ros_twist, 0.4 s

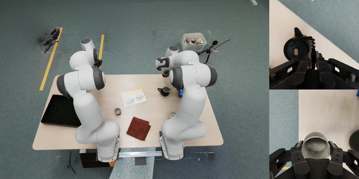R 574 -267 95, 0 0 -100, -100 0 0, 54. L 601 357 169, 2 0 -100, 59 -81 1, 8. Camera -175 28 1186, 48 0 -88, -3 -100 -2

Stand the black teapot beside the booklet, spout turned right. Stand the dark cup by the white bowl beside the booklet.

right_twist: {linear: {x: -0.001, y: 0.001, z: 0.000}, angular: {x: 0.00, y: 0.00, z: 0.00}}
right_gripper: {position: 0.014}
left_twist: {linear: {x: 0.000, y: 0.000, z: -0.001}, angular: {x: 0.00, y: 0.00, z: 0.00}}
left_gripper: {position: 0.000}
